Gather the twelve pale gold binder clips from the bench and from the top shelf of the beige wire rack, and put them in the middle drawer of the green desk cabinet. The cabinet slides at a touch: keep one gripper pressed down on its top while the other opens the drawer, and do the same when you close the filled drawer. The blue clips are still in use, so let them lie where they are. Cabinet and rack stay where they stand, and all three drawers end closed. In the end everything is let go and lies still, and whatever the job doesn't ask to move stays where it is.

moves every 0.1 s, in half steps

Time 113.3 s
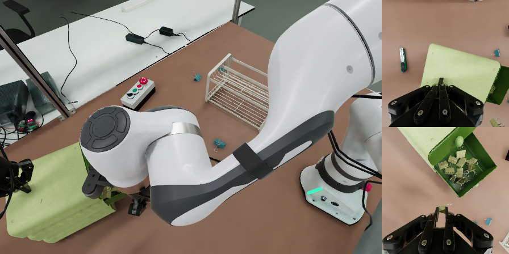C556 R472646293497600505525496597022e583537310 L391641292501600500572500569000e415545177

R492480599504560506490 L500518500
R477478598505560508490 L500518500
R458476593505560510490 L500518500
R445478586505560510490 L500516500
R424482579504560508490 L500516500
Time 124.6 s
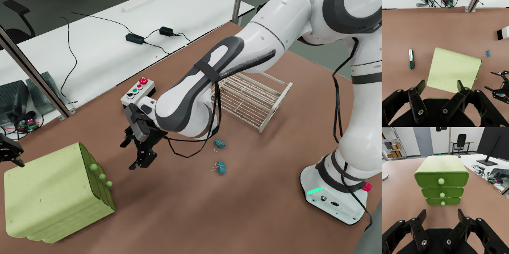C556 R446658323431562463452499588088e581561366 L391620292500600499572501569089e416543175

hold
hold
hold
hold
hold
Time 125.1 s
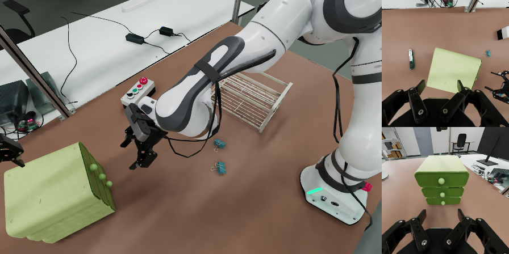C556 R446658323431562463452499588088e581561366 L391620292500600500572501569089e416543175

hold
hold
hold
hold
hold
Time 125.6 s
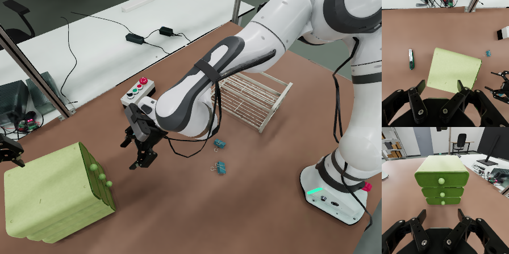C556 R446658323431562463452499588088e581561366 L391620292500600500572501569089e416543175

done
